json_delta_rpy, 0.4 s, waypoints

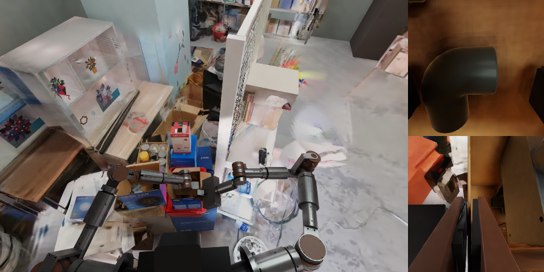R 327 -42 426, 5 71 -70, 100 -3 4, 3. L 406 19 270, 0 2 -100, -4 -100 -2, 72. Camera -72 -57 1453, 62 -4 -78, -6 -100 0

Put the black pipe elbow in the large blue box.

{"right": {"position": {"x": -1.8, "y": 1.1, "z": 2.3}, "rotation": {"roll": 0.0, "pitch": -0.4, "yaw": 0.1}, "grip": 0.00}, "left": {"position": {"x": 0.3, "y": 0.9, "z": 3.6}, "rotation": {"roll": 0.2, "pitch": 0.1, "yaw": -0.2}}}
